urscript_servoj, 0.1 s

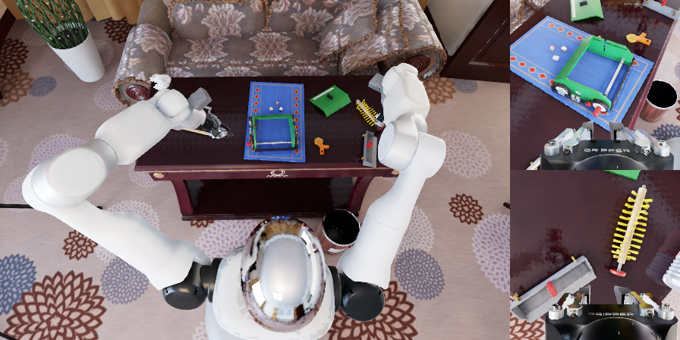R joints -112 -77 23 60 96 -26 -53, 638 -420 105, 17 -19 -97, 73 -63 25, 35. L joints 88 56 -44 -101 -105 19 37, 517 164 171, 31 -49 -82, -85 -53 0, 23. Camera -84 43 1054, 46 2 -89, 6 -100 1
servoj([-1.9617, -1.3390, 0.4020, 1.0464, 1.6799, -0.4556, -0.9302]) # right
rq_move(169) # right
servoj([1.5396, 0.9698, -0.7609, -1.7677, -1.8285, 0.3306, 0.6401]) # left
rq_move(197) # left

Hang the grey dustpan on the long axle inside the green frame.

servoj([-1.9758, -1.4176, 0.3786, 1.0369, 1.5908, -0.4267, -1.0249]) # right
rq_move(177) # right
rq_move(196) # left
